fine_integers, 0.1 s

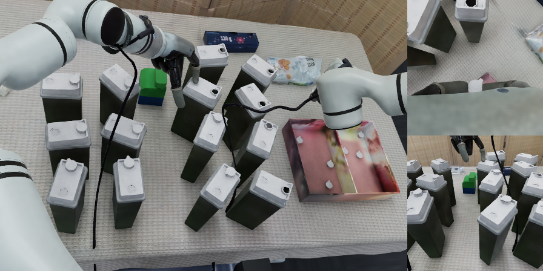R 467 -302 210, 21 26 -94, 75 -66 -1, 16, tips -12 99 114, -29 113 142, -31 81 89, -41 86 70, -56 84 59. L 459 5 221, -54 -44 -72, 82 -46 -34, 94, tips -11 71 140, -2 152 148, 13 80 96, 28 85 79, 41 88 64. Camera -5 199 853, 47 -28 -83, -14 -96 25
46677,-30163,21016,-26955,-12146,-4599,1620,-1153,9939,11443,-2895,11342,14244,-3063,8094,8949,-4079,8627,6989,-5576,8408,5885,45855,534,22079,23614,15986,-11549,9351,-1119,7143,13995,-151,15199,14842,1345,7975,9620,2756,8535,7892,4140,8751,6354

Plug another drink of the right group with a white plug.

47028,-23843,23209,-26179,-13493,-4574,0,-1171,9910,11506,-2897,11379,14260,-3062,8094,8948,-4079,8627,6989,-5573,8411,5878,45769,768,21779,23703,16096,-11539,9400,-1118,7143,13995,-164,15249,14831,1345,7975,9620,2756,8535,7891,4137,8754,6345
